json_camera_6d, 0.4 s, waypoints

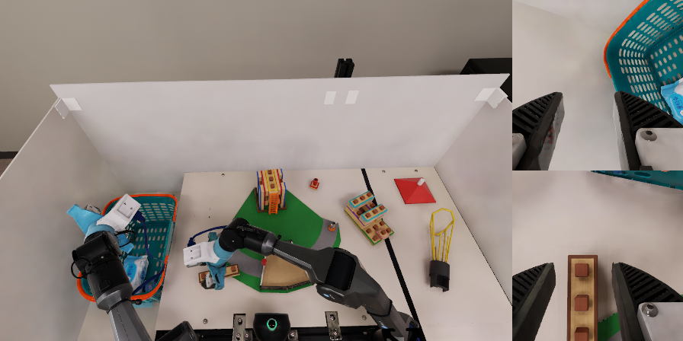R -158 314 815, -45 65 61, -24 -75 62, 50. L -403 129 703, -46 -11 88, 61 68 40, 43. Camera 905, -1 -63 -78
{"right": {"position": [-0.158, 0.314, 0.815], "rotation": [-0.862, -0.132, -0.490, -0.238, -0.748, 0.619], "gripper": 0.050}, "left": {"position": [-0.403, 0.129, 0.703], "rotation": [0.641, -0.727, 0.247, 0.614, 0.679, 0.402], "gripper": 0.043}}

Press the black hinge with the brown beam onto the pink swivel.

{"right": {"position": [-0.163, 0.311, 0.806], "rotation": [-0.851, -0.144, -0.505, -0.236, -0.754, 0.613], "gripper": 0.049}, "left": {"position": [-0.403, 0.129, 0.703], "rotation": [0.640, -0.728, 0.245, 0.616, 0.677, 0.402], "gripper": 0.043}}
